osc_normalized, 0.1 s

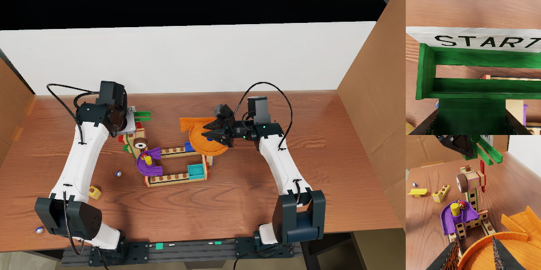R 317 -65 301, 20 94 -29, 98 -21 0, 29. L 364 219 278, 51 5 -86, 11 -99 0, 44. Camera -150 -30 964, 56 -2 -83, -4 -100 0

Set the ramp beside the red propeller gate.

[0.000, 0.000, 0.000, 0.000, 0.000, 0.000, 0.42, 0.000, -0.001, -0.022, 0.000, 0.000, 0.000, 1.00]
